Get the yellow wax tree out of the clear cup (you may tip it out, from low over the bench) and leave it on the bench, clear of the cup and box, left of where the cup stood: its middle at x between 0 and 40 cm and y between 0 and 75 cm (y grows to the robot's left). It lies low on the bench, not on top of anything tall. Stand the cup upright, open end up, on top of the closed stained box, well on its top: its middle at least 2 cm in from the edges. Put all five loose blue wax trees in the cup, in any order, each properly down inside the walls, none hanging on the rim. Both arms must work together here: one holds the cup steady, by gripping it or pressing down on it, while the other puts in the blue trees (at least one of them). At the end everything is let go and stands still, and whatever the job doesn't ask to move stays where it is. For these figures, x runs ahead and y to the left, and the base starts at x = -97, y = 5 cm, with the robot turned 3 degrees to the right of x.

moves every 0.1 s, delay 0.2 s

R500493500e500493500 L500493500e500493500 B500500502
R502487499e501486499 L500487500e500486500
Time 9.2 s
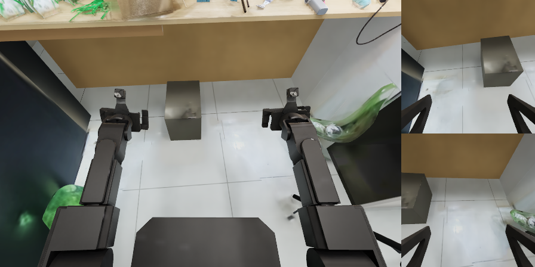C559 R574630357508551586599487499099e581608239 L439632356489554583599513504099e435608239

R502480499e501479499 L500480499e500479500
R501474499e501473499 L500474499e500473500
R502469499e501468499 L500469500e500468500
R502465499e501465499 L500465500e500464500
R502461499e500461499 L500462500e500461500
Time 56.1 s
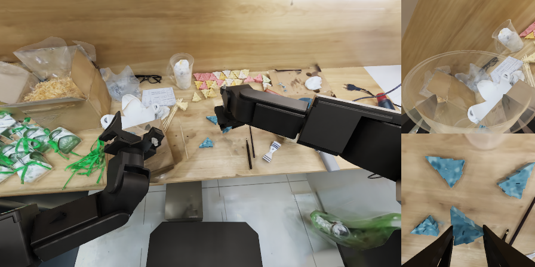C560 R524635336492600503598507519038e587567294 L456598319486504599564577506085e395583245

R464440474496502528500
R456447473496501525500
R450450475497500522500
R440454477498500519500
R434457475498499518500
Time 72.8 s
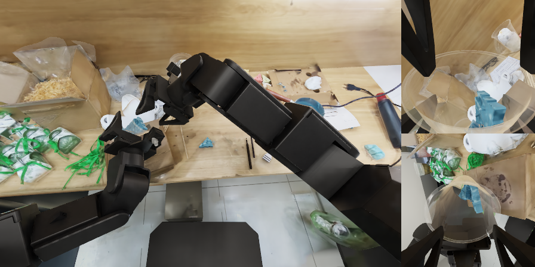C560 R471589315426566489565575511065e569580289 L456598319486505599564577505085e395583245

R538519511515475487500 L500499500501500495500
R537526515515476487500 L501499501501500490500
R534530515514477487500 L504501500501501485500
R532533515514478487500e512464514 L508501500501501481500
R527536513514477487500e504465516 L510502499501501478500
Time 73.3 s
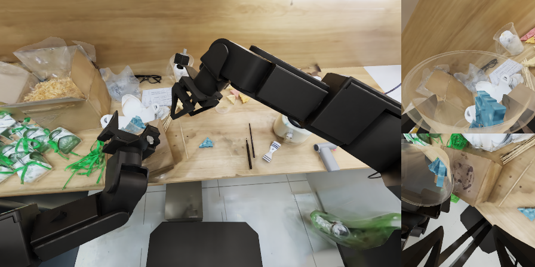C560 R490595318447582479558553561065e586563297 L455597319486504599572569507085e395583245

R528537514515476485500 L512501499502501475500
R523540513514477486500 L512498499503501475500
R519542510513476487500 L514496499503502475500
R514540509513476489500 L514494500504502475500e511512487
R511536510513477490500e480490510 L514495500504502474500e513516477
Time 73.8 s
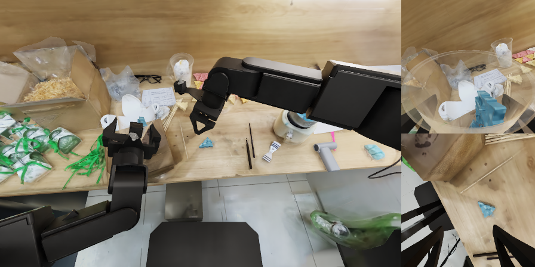C560 R503618323478597487525518595065e585553302 L456601320488507599595530510085e400587244

R511537509510483491500e481496507 L507500497502499478500
R510539508508487492500 L504501496501499486500
R505537505504493496500 L503502499500500492500
R502535500500498497500 L502502499501500497500
R501528499 L502502498
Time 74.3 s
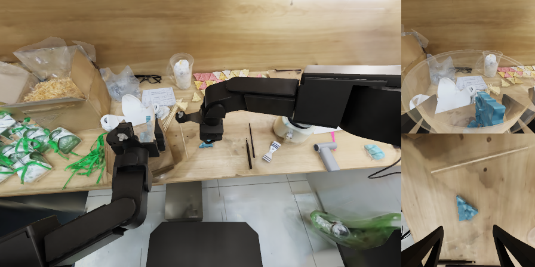C560 R507637327492600501496499600065e577553305 L460602320492506599600502508085e403592238

R500521501 L501502499
R500514502 L502501498
R501510502 L501501498
R500505500 L501501499
L501501499
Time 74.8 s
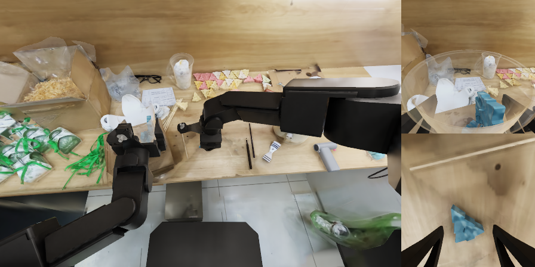C560 R508648327494600500496500600065e572558304 L460602320492506600600501508085e404592237

R498498500 L502501499
R497498500
R497498500
R498498500
hold
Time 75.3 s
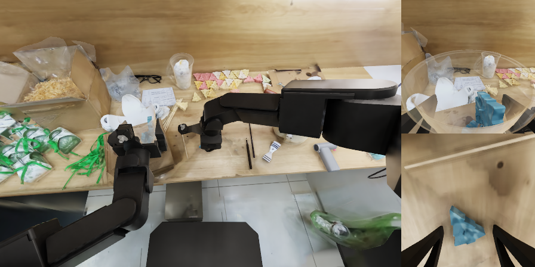C560 R508648326494600500496500600065e572558304 L460602320492506599600500508085e404593237

hold
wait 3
R500499501501500500466
R500499501501500500466
R500498500500500500479
R500498499500500501494
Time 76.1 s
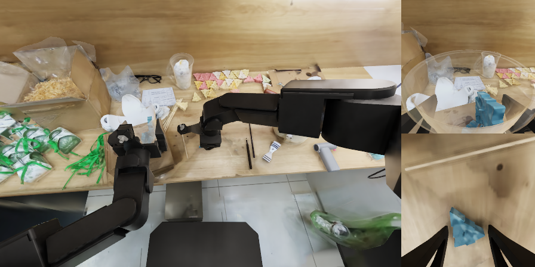C560 R507648327495600501496499600038e571558304 L460602320492506599600500508085e404593237

R500498500500500501494
R501499499500500500494
R500498499500500500504
R500497499
R500489500
R501481501
R502464502499502502500
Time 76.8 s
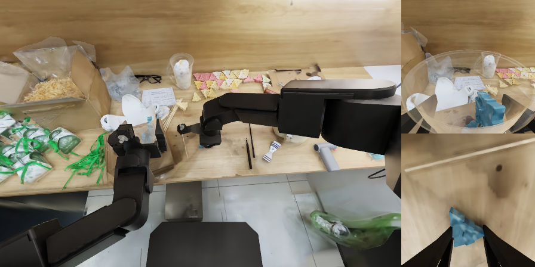C560 R507648326495600500496500600038e573557304 L460602320492506599600500508085e404593237

R504449508499505503500
R499436507495515508500
R495432500491524512500
R493433495490526513500e537493490
R494433494489526513500
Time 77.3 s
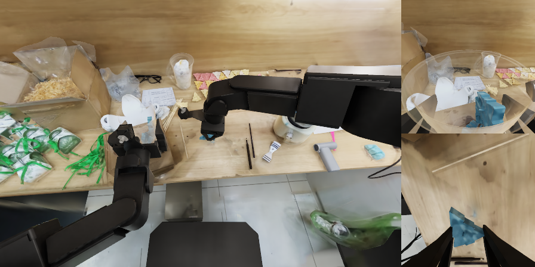C560 R508627326487599491518511598038e582552304 L460602320492506599600500508085e404593237

R489435493490526514500
R487437492490526514500
R481443489489525514500e512493497
R476449488489525513500e504496499
R469458488490525511500
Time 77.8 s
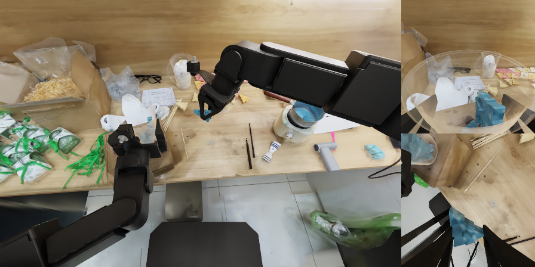C560 R502597323458590484560540570038e592551300 L460602320492506599600500508085e404593237

R458458489491525514500
R440466481490522513500
R433474477490521510500
R428483481495512502500
R428493484498503494500
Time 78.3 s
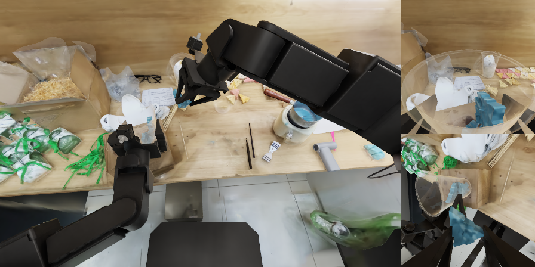C560 R483584320441580496578559524038e580555302 L460602320492506599600500508085e404593236

R447515495501501487500
R465529503502501485500
R486535506501502486500
R492529507500502489500
R494516504500501494500
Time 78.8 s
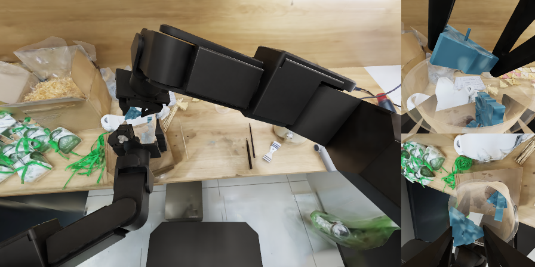C560 R459590314454589496586545522038e552555306 L460602320492506599600500508085e404593237

R495508504501501497500
R497502503
R499501502
R498499502
R498499502
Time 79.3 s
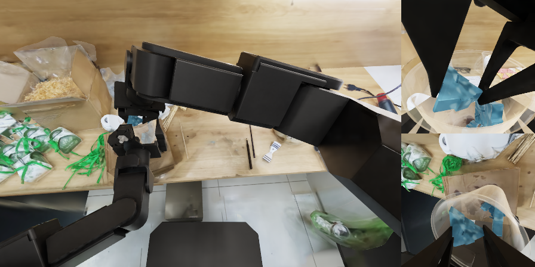C560 R458595315459591496589541522038e548555306 L460602320492506599600500508085e404593237

R498500502
R499500502
hold
hold
hold
hold
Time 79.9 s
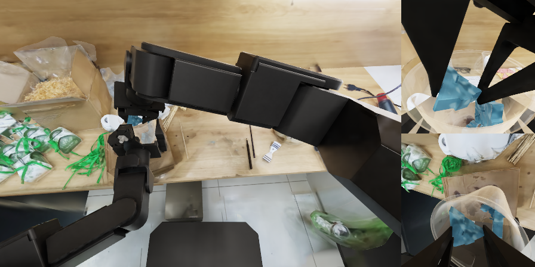C560 R458595315459591497589540521038e547555306 L460602320492506599600500508085e404593237

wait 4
R500498500500500500515
R500498500500500500515
R500499500500500500511
R502500501 L500498500
R502500501 L500498500
R502499501 L500498500
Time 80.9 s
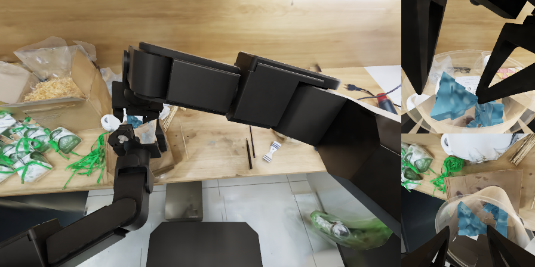C560 R457595315459591497589541522049e547555306 L460602320492506599600500508085e404593237

R506488501499501503500 L500498500
R511477501499501507500 L500498500
R524463503499500513500 L500498500
R532454502499499518500 L500498500
R549464502499499518500 L500498500
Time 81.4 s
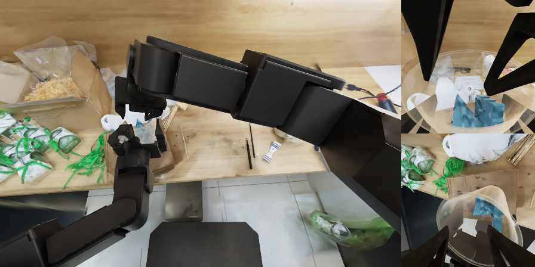C560 R460591316455589497587545521051e553556306 L460602320492506599600500508085e404593237

R561480498499499517500
R563492498499500511500 L500498500
R556493497499500506500
R536490495501499504500
R526490495502499503500e525503486
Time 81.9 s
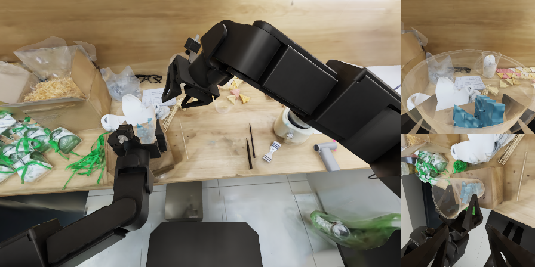C560 R486582318436577495575564518051e583562299 L460602320492506599600500508085e404593237

R513494494
R504496496
R499494496
R499494497
R499494497
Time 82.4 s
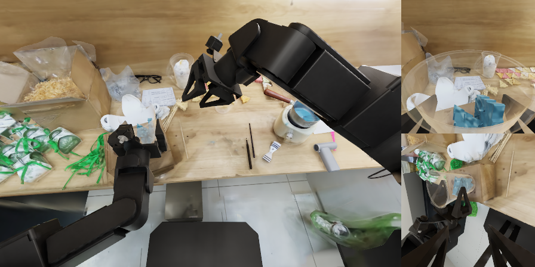C560 R495580318434575495573565519051e592563294 L460602320492506599600500508085e404593237

R499494497
R499495497
R500497498
R500498499
hold
hold
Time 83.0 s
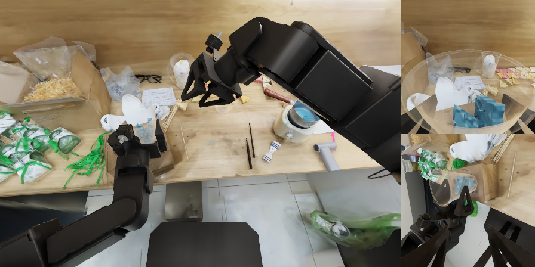C560 R495579317434575495572566520051e592563294 L460602320492506599600500508085e404593237

L500499500500500500516
L500499500500500500516
L500499500500500500512
hold
hold
hold
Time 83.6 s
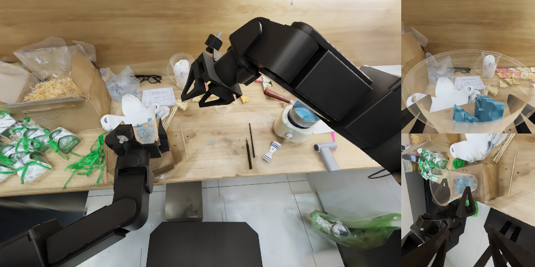C560 R495579317433575495572566520051e592563294 L460602320492506599600500508099e404593236

hold
L501497491
L501497481
L505496467
L507496458
L506495459
L504495464
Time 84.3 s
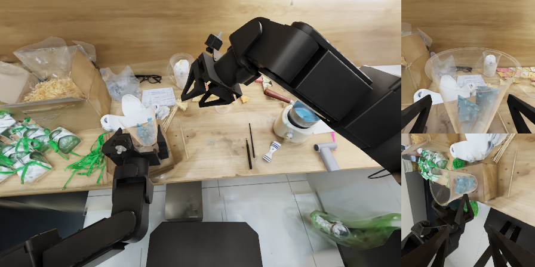C560 R495579317433575495572566520051e593563294 L461601310490506599600500510099e404593231

L504494473e500499474
L503496479e501500474
L499498488
L500495498
L501493502
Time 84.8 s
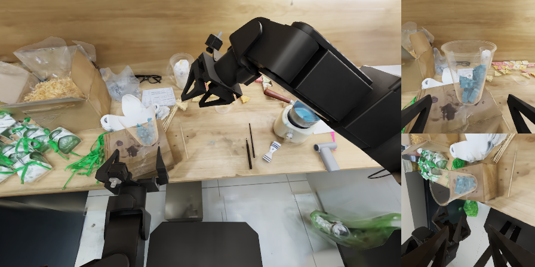C560 R495579317434575495572566520051e593563294 L462602297492508599600502508099e403593221

L501494502
L501494502
L501494502
L501494501
L501495501
L501497501
hold
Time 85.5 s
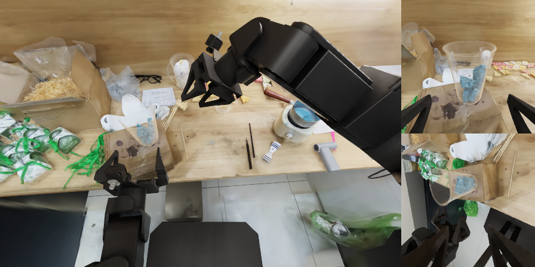C560 R495579317434575495572566520051e593563294 L462600297492507599600501508099e403593220

hold
hold
hold
hold
hold
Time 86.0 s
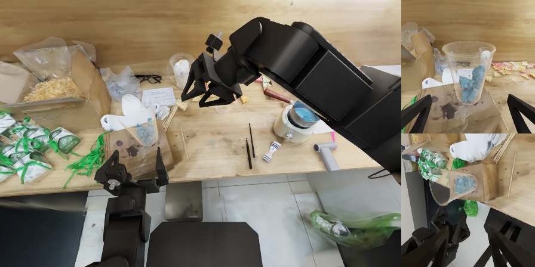C560 R495579317434575495572566520051e593563294 L462600297492507599600500508099e404594220

hold
hold
hold
hold
hold
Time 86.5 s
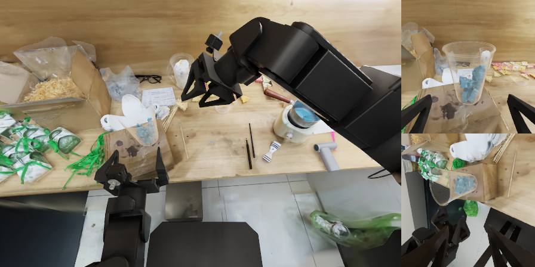C560 R495579317434575495572566520051e593563294 L462600297492507599600500508099e404594220

hold
hold
hold
hold
hold
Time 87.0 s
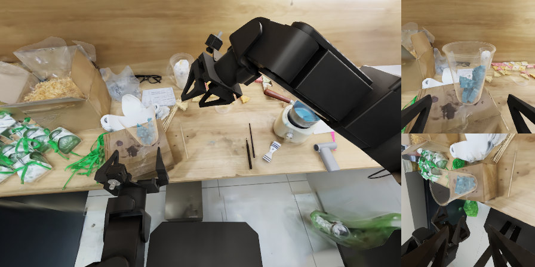C560 R495579317434575495572566520051e593563294 L462600297492507599600500508099e404594220

done
